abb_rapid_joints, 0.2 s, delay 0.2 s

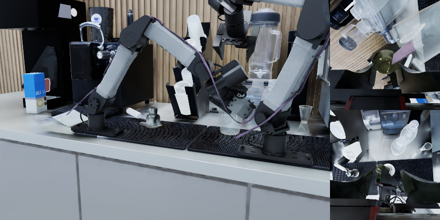R joints 60 65 80 -70 41 51, 198 -151 288, 78 3 -63, -3 -100 -9, 86. L joints -86 122 87 -20 -70 65, 199 -120 162, 95 -14 -29, -18 51 -84, 53. Camera -831 -329 306, 90 39 -21, 40 -92 0
T_ROB_R: MoveAbsJ [60.0,65.5,79.7,-70.5,41.4,51.1], vmax, fine, tool0;
T_ROB_R: g_MoveTo 86.4;
T_ROB_L: MoveAbsJ [-86.1,122.3,86.9,-19.6,-69.8,65.1], vmax, fine, tool0;
T_ROB_L: g_MoveTo 53.1;

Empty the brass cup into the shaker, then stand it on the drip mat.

T_ROB_R: g_MoveTo 87.0;
T_ROB_L: MoveAbsJ [-86.8,124.0,87.2,-19.8,-70.2,89.1], vmax, fine, tool0;
T_ROB_L: g_MoveTo 12.4;
